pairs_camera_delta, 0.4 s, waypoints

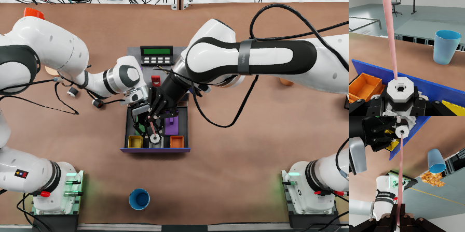R -78 6 747, -58 68 45, 62 73 -29, 7. L -81 98 970, 32 94 15, -94 34 -11, 40. Camera 1033, -1 -36 -93

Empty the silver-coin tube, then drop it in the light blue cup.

R: position x=-4 y=+3 z=+6 rotation rx=-0.5 ry=-1.4 rz=-0.6 grip=-7 | L: position x=-1 y=+1 z=-2 rotation rx=+0.6 ry=-0.1 rz=+0.5 grip=-39
